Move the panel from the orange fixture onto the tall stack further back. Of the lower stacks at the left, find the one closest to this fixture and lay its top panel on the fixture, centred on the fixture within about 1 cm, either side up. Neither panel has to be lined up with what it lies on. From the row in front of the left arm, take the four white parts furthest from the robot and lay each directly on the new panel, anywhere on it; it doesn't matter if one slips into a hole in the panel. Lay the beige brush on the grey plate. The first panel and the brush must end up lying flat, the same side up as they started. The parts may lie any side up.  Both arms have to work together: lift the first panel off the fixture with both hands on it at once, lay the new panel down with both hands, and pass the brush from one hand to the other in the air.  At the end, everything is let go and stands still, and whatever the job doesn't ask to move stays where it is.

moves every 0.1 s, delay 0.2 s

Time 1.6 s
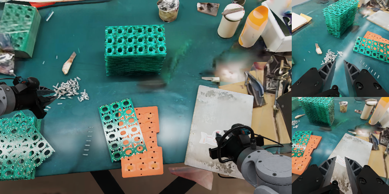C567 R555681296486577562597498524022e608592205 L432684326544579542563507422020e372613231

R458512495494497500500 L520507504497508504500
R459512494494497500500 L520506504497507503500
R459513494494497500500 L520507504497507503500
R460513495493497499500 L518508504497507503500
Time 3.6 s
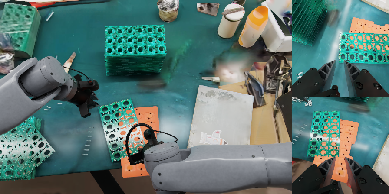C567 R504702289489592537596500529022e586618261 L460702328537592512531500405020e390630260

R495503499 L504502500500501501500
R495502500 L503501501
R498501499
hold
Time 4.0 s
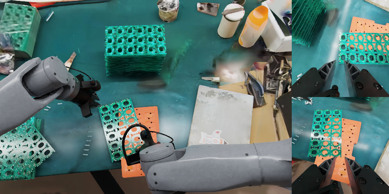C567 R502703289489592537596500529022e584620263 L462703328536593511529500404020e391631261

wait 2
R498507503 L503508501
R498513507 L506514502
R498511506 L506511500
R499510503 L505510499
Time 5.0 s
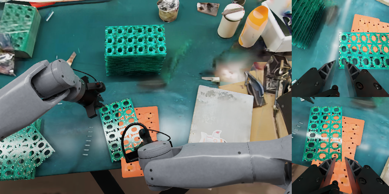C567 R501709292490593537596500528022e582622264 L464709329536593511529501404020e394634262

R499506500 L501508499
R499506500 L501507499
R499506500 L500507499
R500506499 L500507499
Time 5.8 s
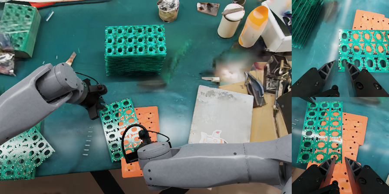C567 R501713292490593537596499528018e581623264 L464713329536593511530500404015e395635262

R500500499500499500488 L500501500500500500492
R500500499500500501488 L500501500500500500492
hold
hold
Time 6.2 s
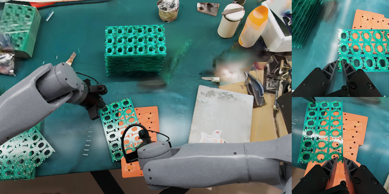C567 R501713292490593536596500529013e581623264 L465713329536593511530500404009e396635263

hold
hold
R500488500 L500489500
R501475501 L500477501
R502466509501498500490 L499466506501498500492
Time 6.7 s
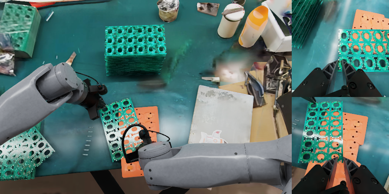C567 R501711291489593535596501528013e582622263 L465713328536593510530499405009e395635263

R504463515501496500490 L498462509501496500492
R507456522501494500490 L497455514502494500492
R509451528502492500490 L497450517502492499492
R509448532502492500490 L498447520502491499492
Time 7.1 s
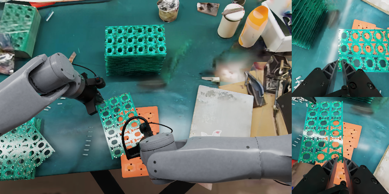C567 R502699294488593534595501533013e585616264 L464701329535593511534498406009e393631264

R509448533502492500490 L498448520502492500492
R509451539502492501490 L495452524502492502492
R509455544502492501490 L494454527502491502492e496432526
R509466545503493501490 L496465529502492502492e504453520
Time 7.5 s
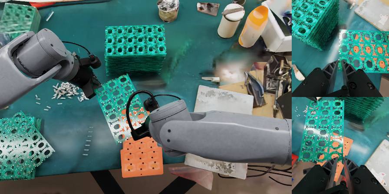C567 R506681304484594532590501544013e590604263 L465682336535592515545498411009e389617271

R509477542503494500490 L498477528502494502492
R510483538501495500490 L501485525501494501492
R506489525 L500491516500496500492
R506493526502498500490e494485507 L500495518501497501492
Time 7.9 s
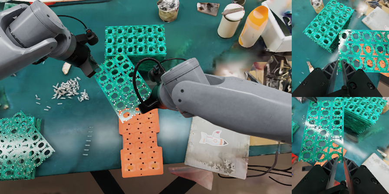C567 R509670319479593530584501554013e591597264 L464670346532593520555499416009e390600278

R507496533501495499490e491483511 L501498523500495501492e513490512
R510494540501495499490 L503497528500494500492e516489515
R505496526501497499490 L501497518501497500492
R505499525501498499490e489486510 L501500517501497500492
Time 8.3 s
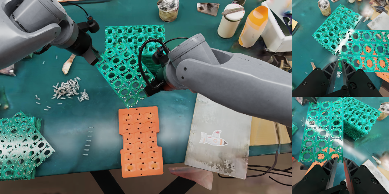C567 R511667331477593529581501559013e589592266 L465668354530593521560499420009e394596283

R507501532501496499490e485483514 L502502523500495500492
R510499539501495499490 L504502528500495500492e521491515
R506499526 L503501517500497500492e515488510
R504500525501498499490e483486512 L501500518501497501492
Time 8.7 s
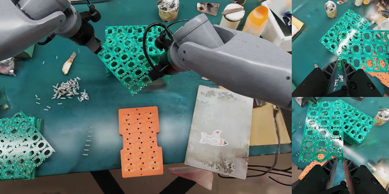C567 R513668342475593528577501564013e584588271 L465668363529593523564499424009e400595287

R506501532501496499490e477483516 L502502523500495501492
R509499539501495498490 L504502528500495500492
R505499525501497499490 L502502517500497500492
R504501523501497499490 L501504514500496500492e515493507
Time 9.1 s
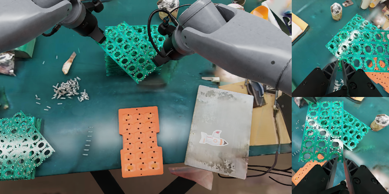C567 R516668353473592527573501568013e577585276 L466669371528593525569499427009e407592292

R505503525500495499490e475496513 L502505514500495500492e517493507
R504503525500496499490e474497513 L500503515501496502492
R503506518 L501507512
R502509513 L501511510
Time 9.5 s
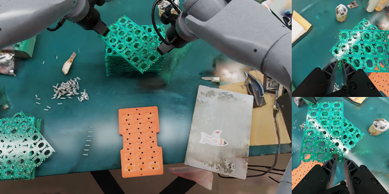C567 R517669362472593525569502572013e569584280 L467670377526593527573499431009e413591295

R502512508 L501514506
R501508506 L501510503
R501507503 L500509501e507497502
R500507502 L500509500e505496502
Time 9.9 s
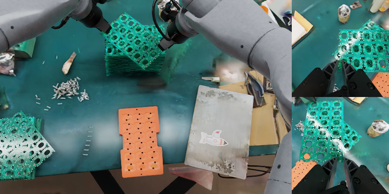C567 R518672367472593525569501573013e564586283 L468673381525593528574500432009e418593297

R500506502 L499507500
R500505502 L499506500
R500506501 L500507499
R501507501 L500508499
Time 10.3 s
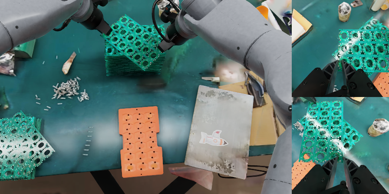C567 R518675367472593525569501573013e563588283 L468676382525593528574500432009e420592297

R501505501e496498501 L500507499
R501503501e497496501 L500504499
L501502500e503496501
R501499502 Le503496501
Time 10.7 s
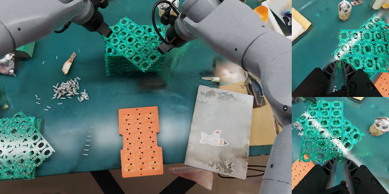C567 R518677367472593525569501573013e562588284 L468678382525593528574500432009e421593297

hold
hold
hold
hold
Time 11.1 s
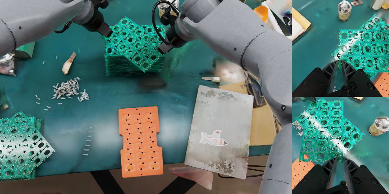C567 R518677367472593525569501573013e562588284 L468678382525593528574500432009e421592297

hold
R500499501501500500514 L500501499500500500514
R500499501501500500511 L500501499500500500511
R500499500500500501508 L500501499499500500508
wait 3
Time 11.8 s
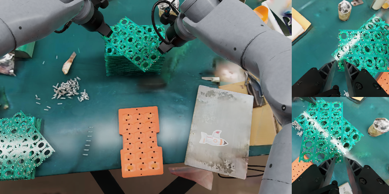C567 R518677368473593526569500573023e562588284 L468678382525593527574500432019e422592298

R500492498 L499489499
R500484497499500500500 L498478499
R501480491500501500500 L489476492
R502482485501502500500 L479483482502500499500
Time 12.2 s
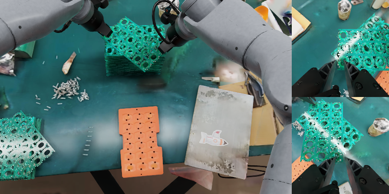C567 R518675367473593525569500573023e563587283 L467676381525593526574500432019e420591297

R503489487 L482491485
R504495484500502501500 L482495484
R505500477500504501500 L479497480e472488485
R506501471500504501500e524489484 L473498476500500499500e468487481
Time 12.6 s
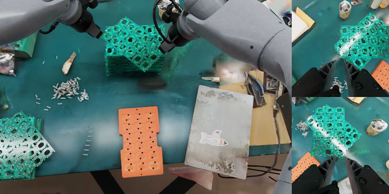C567 R519670363473593527570500571023e569582280 L461672375525593527574501432019e410587293

R505502471501504501500e522489484 L473500475501501499512
R505503471501503500500 L474503475501501499512
R503505469500503501500 L475505474500500499507
R502507470501504501500 L477506474
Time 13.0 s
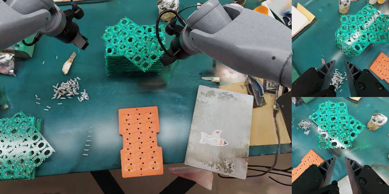C567 R521671353474592530574499567023e577579275 L451672365526593527573500431027e398584286

R500509471501505501500 L478507473
R499510471501505501500 L478508472501501499500
R498511471500504501500 L479508473
R498513469500504502500 L479509472
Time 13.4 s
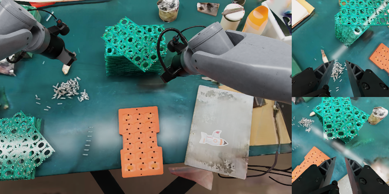C567 R521673342475591533578499562023e585579269 L442676354526593527572500431030e388584276

R498513469500504501500 L480509473
R499513468500504501500 L479509473
R498513470500504501500 L479509473
R498514469500504501500 L480509472
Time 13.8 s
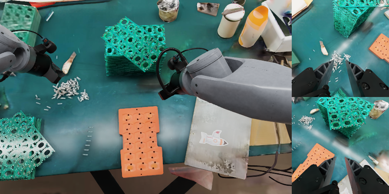C567 R521677331476590537582498557023e590581264 L433681343526592527572500430030e380586266

R497513469500504501500 L480509472501500499500
R498513468499504501500 L480509473
R498513469499504501500 L480510473
R498513469500504501500 L481510473500500498500
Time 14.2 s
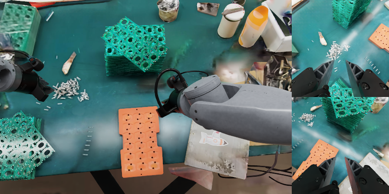C567 R520682320478589540586498552023e593584261 L424685332526592528571501430030e374590254

R497513469500503501500 L480509472
R497513468500503501500 L480509473
R498513469500504501500 L480509473
R498514468499504501500 L480511472501500499500
